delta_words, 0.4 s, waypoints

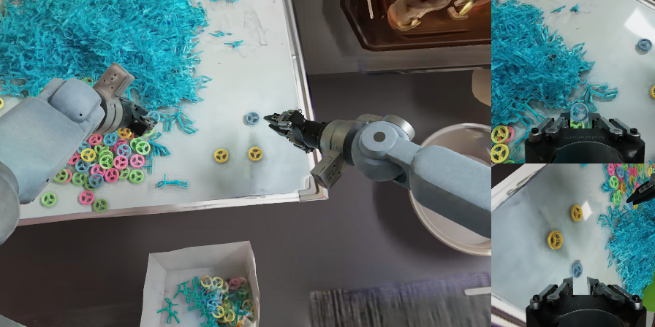R 49 1113 487, -59 66 47, -52 -75 41, 21. L -192 1108 493, 27 90 35, 74 4 -67, 27. Camera 1158, 0 94 34, 100 0 0

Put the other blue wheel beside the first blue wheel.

R right 0 tipaway 0 open 1 L right 138 down 4 away 13 tipaway 1 cw 7 tipright 5 close 11
